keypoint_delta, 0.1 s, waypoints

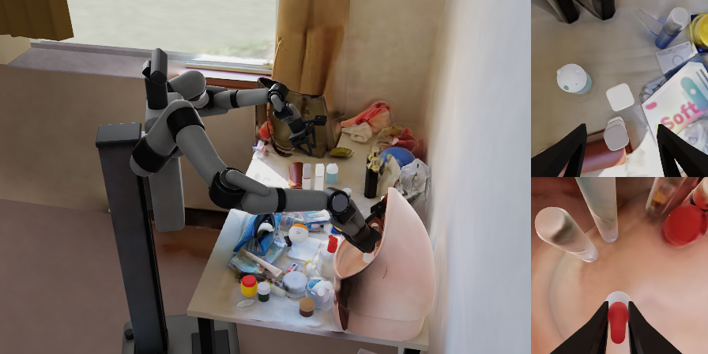R 302 1110 1262, 41 85 33, 62 0 -79, 15. L 169 1106 1795, 51 84 -17, -30 -2 -95, 57. Camera 1287, 0 56 83, 100 0 0

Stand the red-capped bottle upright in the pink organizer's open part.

R506511501510500491491500516 L508501494494505503493504512
